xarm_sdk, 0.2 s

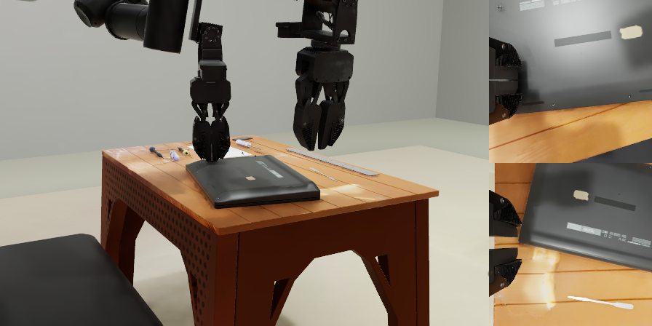R 397 -294 102, 0 13 -99, 100 0 0, 13. L 312 -39 43, 1 0 -100, -94 34 -1, 2. Camera -176 -1091 284, 46 86 -22, 88 -48 -1
right.set_servo_cartesian([397.4, -294.2, 102.2, 179.9, -7.7, 89.8])
right.set_gripper_position(138)
left.set_servo_cartesian([312.0, -39.4, 42.6, -179.6, 0.1, -110.1])
left.set_gripper_position(18)

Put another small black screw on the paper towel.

right.set_servo_cartesian([397.6, -294.3, 102.3, 179.9, -7.7, 89.9])
right.set_gripper_position(142)
left.set_servo_cartesian([311.5, -40.5, 49.0, -179.7, 0.1, -110.1])
left.set_gripper_position(5)
